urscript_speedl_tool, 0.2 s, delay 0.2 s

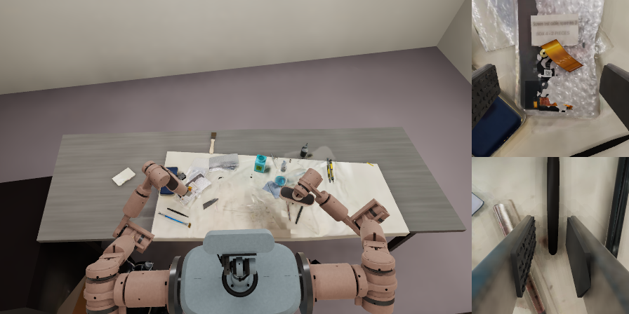R 261 1306 644, 9 94 34, 94 3 -33, 23. L -280 1256 692, 24 94 24, 69 1 -73, 82. Camera 1315, -2 82 57, 100 2 0

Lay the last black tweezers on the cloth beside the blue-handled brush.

speedl(in_tool([0.003, -0.004, -0.003, -0.02, -0.01, 0.01]), a=5) # right
rq_move(184) # right
speedl(in_tool([0.001, 0.000, -0.003, -0.03, 0.02, 0.01]), a=5) # left
rq_move(0) # left
